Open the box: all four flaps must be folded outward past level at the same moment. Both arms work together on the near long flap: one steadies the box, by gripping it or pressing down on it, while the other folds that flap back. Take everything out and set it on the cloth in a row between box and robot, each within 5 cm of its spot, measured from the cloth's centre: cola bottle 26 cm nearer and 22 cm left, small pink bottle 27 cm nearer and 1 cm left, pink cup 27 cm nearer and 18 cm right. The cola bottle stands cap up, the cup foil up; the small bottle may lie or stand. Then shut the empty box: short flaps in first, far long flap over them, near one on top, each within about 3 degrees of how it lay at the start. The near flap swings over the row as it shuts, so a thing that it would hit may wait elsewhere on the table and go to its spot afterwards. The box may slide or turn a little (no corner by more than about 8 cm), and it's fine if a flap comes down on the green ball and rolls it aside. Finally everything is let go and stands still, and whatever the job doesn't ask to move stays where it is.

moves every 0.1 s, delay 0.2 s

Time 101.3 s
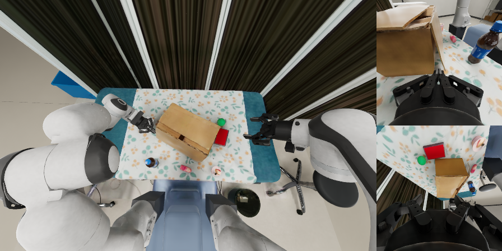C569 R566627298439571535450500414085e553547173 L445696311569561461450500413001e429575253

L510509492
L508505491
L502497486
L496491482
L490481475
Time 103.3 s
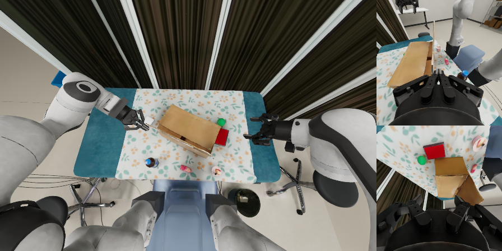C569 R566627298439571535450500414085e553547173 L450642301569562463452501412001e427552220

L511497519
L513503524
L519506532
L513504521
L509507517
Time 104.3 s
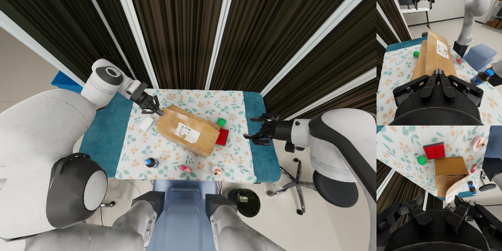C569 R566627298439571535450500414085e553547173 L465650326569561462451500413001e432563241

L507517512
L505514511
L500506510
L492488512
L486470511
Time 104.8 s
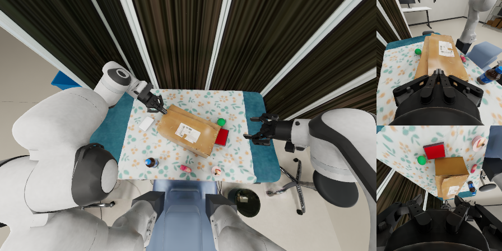C569 R566627298439571535450500414085e553547173 L467656331569562462452500412001e433568246

L488470506
L494489500
L503507498
L502504501
L498496501
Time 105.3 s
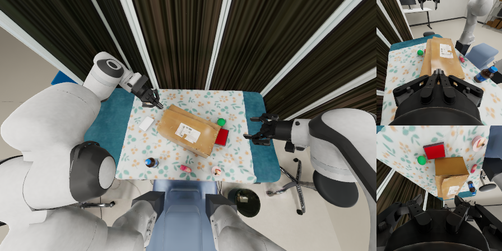C569 R566627298439571535450500414085e553547173 L464649334569561462452500412001e431569247

L498497499
hold
hold
hold
hold
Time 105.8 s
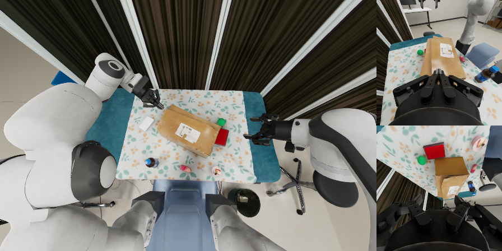C569 R566627298439571535450500414085e553547173 L464648334569561462452500412001e431569248

L488489506500500501540
L476479513500500500540
L468473517500500500540
L470477516499501500540
L475479515499501500540
L475477516499500500540
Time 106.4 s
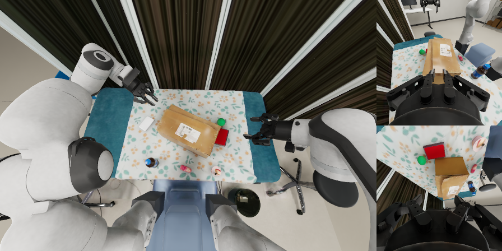C569 R566627298439571535450500414085e553547173 L452639340569562463452501412033e427572250

L483486510500500500540
L495496503500501500534
L505503500499501500525
L502502500500500500516
L498500501500499500506
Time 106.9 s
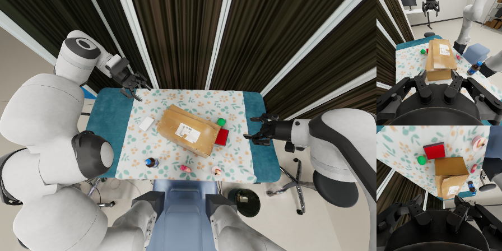C569 R566627298439571535450500414085e553547173 L446633343569562461451500413078e423578255

hold
hold
hold
hold
hold
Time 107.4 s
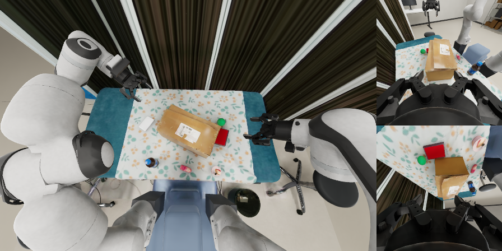C569 R566627298439571535450500414085e553547173 L446633344569562462452499412085e423578255

hold
hold
hold
hold
hold
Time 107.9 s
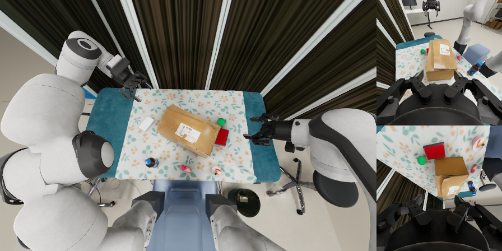C569 R566627298439571535450500414085e553547173 L446633344569562462452500412085e423578255

hold
hold
hold
hold
hold
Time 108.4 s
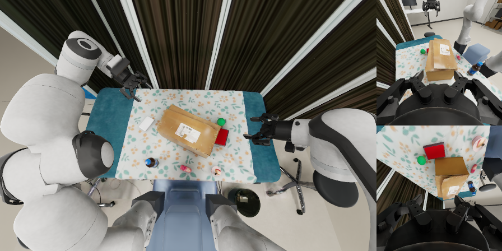C569 R566627298439571535450500414085e553547173 L446633344569562462452500412085e423578255

done
